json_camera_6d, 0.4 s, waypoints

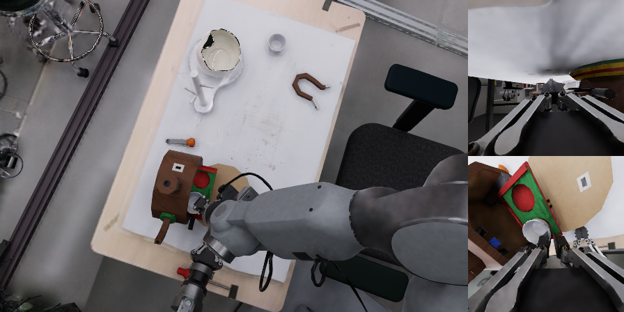R -84 142 892, -31 8 95, 71 69 17, 13. L -40 202 983, 34 -75 57, -92 -38 5, 0. Camera 1037, 1 -13 -99
{"right": {"position": [-0.084, 0.142, 0.892], "rotation": [0.634, -0.723, 0.275, 0.707, 0.686, 0.173], "gripper": 0.013}, "left": {"position": [-0.040, 0.202, 0.983], "rotation": [-0.182, 0.546, 0.818, -0.924, -0.379, 0.047], "gripper": 0.000}}

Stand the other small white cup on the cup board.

{"right": {"position": [-0.074, 0.134, 0.830], "rotation": [0.634, -0.723, 0.273, 0.707, 0.686, 0.174], "gripper": 0.014}, "left": {"position": [-0.040, 0.202, 0.983], "rotation": [-0.181, 0.546, 0.818, -0.925, -0.378, 0.047], "gripper": 0.000}}
